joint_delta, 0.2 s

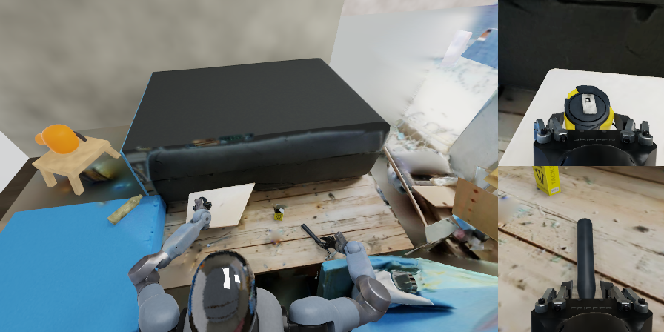R joints -33 37 -18 43 40 1 -41, 531 -482 25, 54 37 -75, 57 -82 0, 41. L joints 15 -57 26 -74 -84 19 -51, 722 277 190, 74 21 -64, 28 -96 0, 72. Camera -93 -65 1387, 69 2 -72, -1 -100 -3

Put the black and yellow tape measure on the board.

R505511497485496506499459 L503498502505503495504515
